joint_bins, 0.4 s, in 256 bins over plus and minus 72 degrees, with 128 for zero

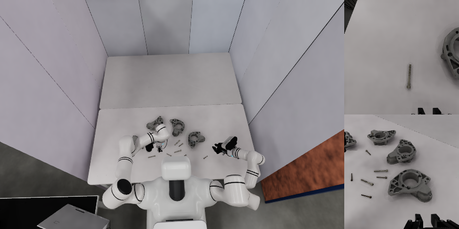R joints -4 110 -62 -98 -116 -88 119, 321 -272 144, 48 47 -74, 67 -74 -4, 20. L joints -68 -108 134 58 124 84 15, 345 112 71, 4 14 -99, 96 28 7, 19. Camera -110 17 1386, 48 -1 -88, -3 -100 -1

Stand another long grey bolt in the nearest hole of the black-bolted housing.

128 128 128 128 128 128 128 80 123 120 130 114 125 128 136 80
